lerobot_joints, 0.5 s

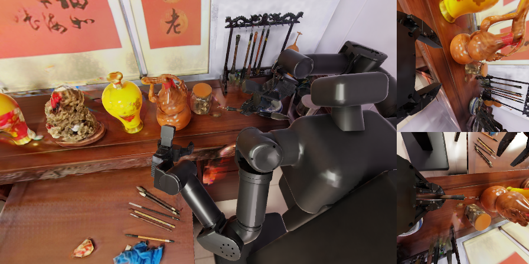R joints -92 -14 83 -108 -106 71 -36, 377 128 395, 32 37 -87, 95 -18 27, 14. L joints 31 7 59 -138 2 42 -76, 271 442 351, 76 -31 -57, -36 -93 2, 103. Camera -285 424 1173, 58 -7 -81, -12 -99 0
{"right_j1.pos": -92.1, "right_j2.pos": -14.4, "right_j3.pos": 83.0, "right_j4.pos": -107.7, "right_j5.pos": -105.7, "right_j6.pos": 71.2, "right_j7.pos": -35.6, "right_grip.pos": 14, "left_j1.pos": 30.9, "left_j2.pos": 6.5, "left_j3.pos": 59.1, "left_j4.pos": -137.8, "left_j5.pos": 1.6, "left_j6.pos": 41.5, "left_j7.pos": -75.5, "left_grip.pos": 100}

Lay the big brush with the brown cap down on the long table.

{"right_j1.pos": -93.7, "right_j2.pos": -7.0, "right_j3.pos": 93.1, "right_j4.pos": -101.6, "right_j5.pos": -98.1, "right_j6.pos": 71.2, "right_j7.pos": -22.7, "right_grip.pos": 0, "left_j1.pos": 30.9, "left_j2.pos": 6.5, "left_j3.pos": 59.1, "left_j4.pos": -137.8, "left_j5.pos": 1.6, "left_j6.pos": 41.5, "left_j7.pos": -75.5, "left_grip.pos": 100}
